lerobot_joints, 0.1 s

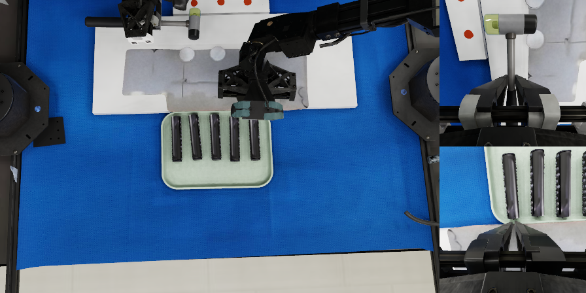R joints -7 20 17 24 57 -107, -21 -71 37, -34 1 -94, 8 100 -2, 2. L joints 30 5 29 -13 44 43, 163 128 74, -2 -25 -97, -100 8 0, 9. Camera -268 10 925, 19 -1 -98, -4 -100 0
{"right_j1.pos": -7.2, "right_j2.pos": 20.0, "right_j3.pos": 17.0, "right_j4.pos": 24.5, "right_j5.pos": 57.3, "right_j6.pos": -106.8, "right_grip.pos": 4, "left_j1.pos": 30.2, "left_j2.pos": 5.4, "left_j3.pos": 29.5, "left_j4.pos": -12.8, "left_j5.pos": 43.9, "left_j6.pos": 43.5, "left_grip.pos": 14}

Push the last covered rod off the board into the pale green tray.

{"right_j1.pos": -5.7, "right_j2.pos": 18.7, "right_j3.pos": 18.1, "right_j4.pos": 25.0, "right_j5.pos": 56.1, "right_j6.pos": -105.1, "right_grip.pos": 3, "left_j1.pos": 29.4, "left_j2.pos": 6.8, "left_j3.pos": 28.0, "left_j4.pos": -12.5, "left_j5.pos": 43.6, "left_j6.pos": 41.9, "left_grip.pos": 0}
